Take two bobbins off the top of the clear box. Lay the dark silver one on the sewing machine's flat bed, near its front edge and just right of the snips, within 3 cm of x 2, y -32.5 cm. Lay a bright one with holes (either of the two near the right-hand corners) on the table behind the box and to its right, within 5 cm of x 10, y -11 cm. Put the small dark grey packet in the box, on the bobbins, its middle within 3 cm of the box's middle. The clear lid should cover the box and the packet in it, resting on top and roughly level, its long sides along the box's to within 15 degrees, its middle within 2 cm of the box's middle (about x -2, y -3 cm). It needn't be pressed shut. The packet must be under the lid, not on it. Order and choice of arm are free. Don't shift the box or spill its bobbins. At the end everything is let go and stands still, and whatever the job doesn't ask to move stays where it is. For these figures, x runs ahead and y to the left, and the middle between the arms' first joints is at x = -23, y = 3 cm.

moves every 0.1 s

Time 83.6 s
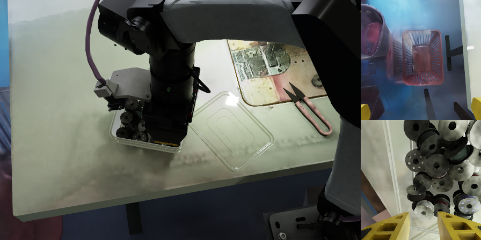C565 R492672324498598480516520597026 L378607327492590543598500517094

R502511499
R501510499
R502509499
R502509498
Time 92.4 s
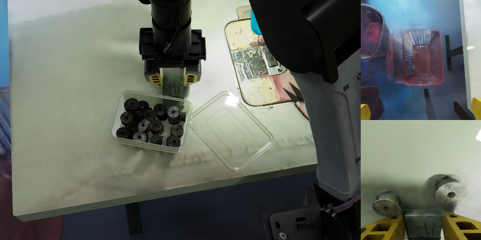C565 R492681350502598480600499503034 L378607327492590543598500517094

R498495497498498500505
R497491498500498502500
R496483502502498503500
R495476506504498505500
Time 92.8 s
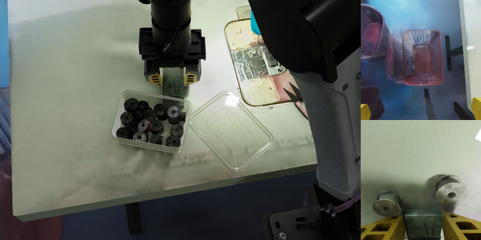C565 R492681350502598480600499503034 L378607327492590543598500517094

R493465508507498507500
R492453510510498510500
R492446504508500508500
R494444497505501506500
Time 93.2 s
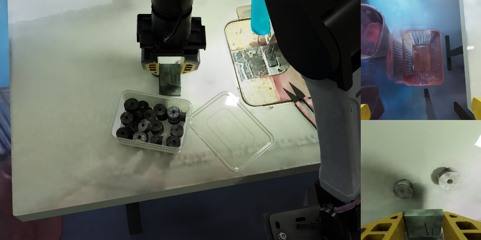C565 R491673353496599487600504504034 L378607327492590543598500517094

R496461475498508500500
R499476453493515496500
R499488443490517494500
R499495442489517494500
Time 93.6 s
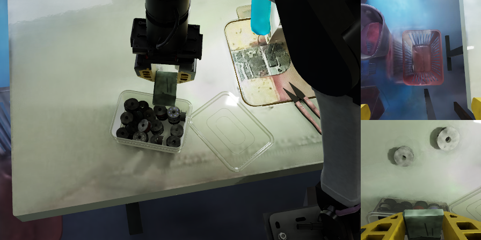C565 R490669343499599483600500493034 L378607327492590543598500517094

R499497460492513497500
R500498474496510499500
R499497484499506501500
R497495488500503503500
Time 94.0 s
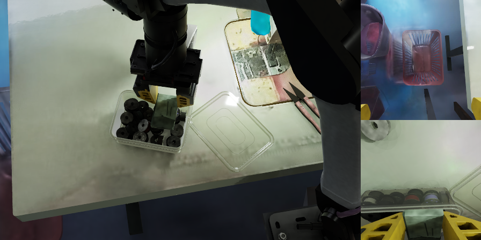C565 R490672336501598479598496483034 L378607327492590543598500517094

R496494489500501503500
R497493489
R497493490
R497493490
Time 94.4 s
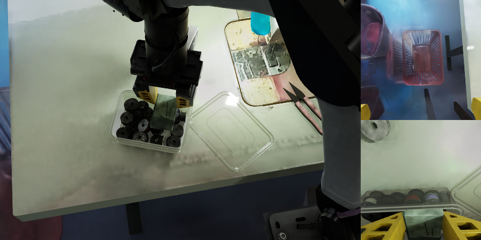C565 R490672336500598480598496482034 L378607327492590543598500517094

R497493490
R497493490
R498493491
R500493495
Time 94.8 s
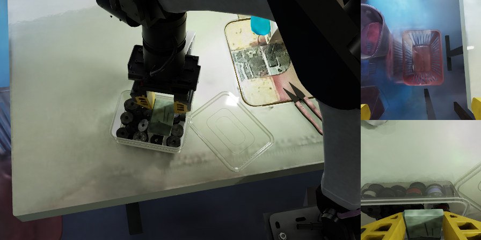C565 R489671334499598478599498483034 L378607327492590543598500517094

R501494499
R502496500
R503498499
R503500500
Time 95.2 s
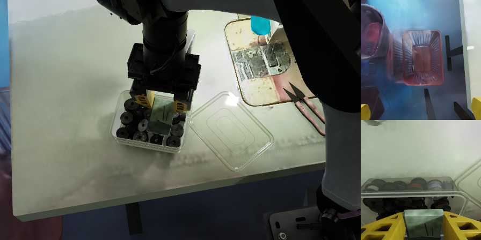C565 R489670333498598479599499483034 L378607327492590543598500517094

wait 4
R501502503
R501503506
R501506506
R501509507
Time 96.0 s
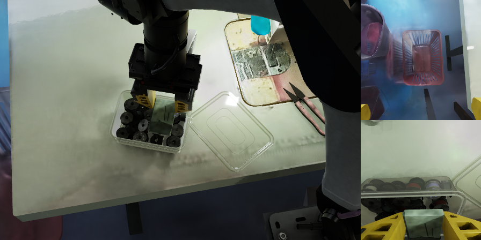C565 R490670333498598478598498482034 L378607327492590543598500517094

R500510506
R500512505
R500513504
R501513503
